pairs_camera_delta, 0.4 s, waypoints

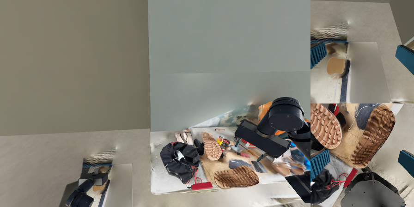R 476 250 546, 10 79 60, 59 44 -67, 92. L -416 535 833, 0 19 98, 100 -3 1, 91. Base. Camera 758, 0 -85 -53

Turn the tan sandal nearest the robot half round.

R: position x=-62 y=+111 z=+54 rotation rx=-2.1 ry=+13.5 rz=+13.7 | L: position x=+0 y=+0 z=+0 | base forward=+0 left=+0 turn_left=+0.0
